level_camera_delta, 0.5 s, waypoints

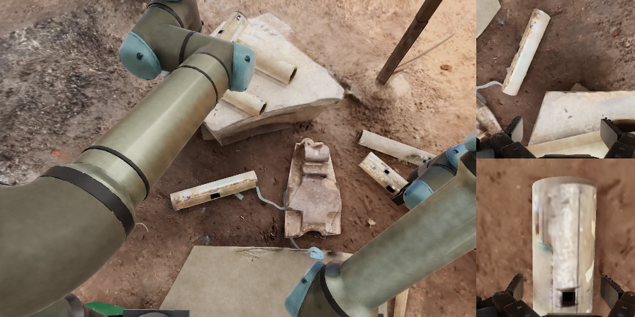R 505 989 274, -3 100 2, -74 -1 -68, 88. L -117 679 459, 4 100 -6, -67 7 73, 88. Camera 824, -3 93 37, 100 4 0

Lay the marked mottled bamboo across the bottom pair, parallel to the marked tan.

R499504501500500500442 L500500500499500500499
